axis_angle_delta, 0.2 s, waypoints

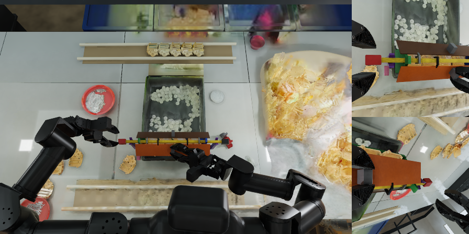R 332 67 243, 42 79 -45, 72 0 69, 26. L 376 329 302, 2 -48 -88, -100 -1 -2, 42. Camera 74 59 1389, 35 0 -94, 0 -100 0

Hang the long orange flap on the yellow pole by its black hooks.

right position: 0.0 0.1 -0.5; gripper: 0.0
left position: 0.0 0.0 0.0; rotation: 0.05 -0.97 0.25 0.1; gripper: 4.2
